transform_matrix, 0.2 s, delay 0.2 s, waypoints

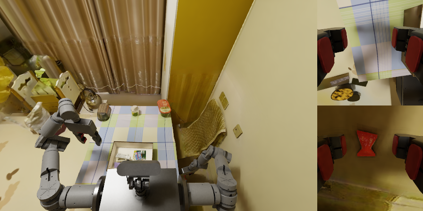R 310 -396 52, 5 1 -100, 25 -97 0, 106. L 400 429 668, -1 0 -100, -20 -98 0, 106. Camera -122 -49 1695, 66 -4 -75, -2 -100 3
right matrix: 0.966 0.254 0.051 0.310 0.253 -0.967 0.013 -0.396 0.053 0.001 -0.999 0.052; gripper: 0.106
left matrix: 0.980 -0.199 -0.006 0.400 -0.199 -0.980 -0.002 0.429 -0.006 0.003 -1.000 0.668; gripper: 0.106

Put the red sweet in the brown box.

right matrix: 0.966 0.255 0.052 0.310 0.254 -0.967 0.013 -0.394 0.054 0.000 -0.999 0.048
left matrix: 0.977 -0.212 -0.011 0.400 -0.212 -0.977 -0.012 0.429 -0.008 0.014 -1.000 0.667
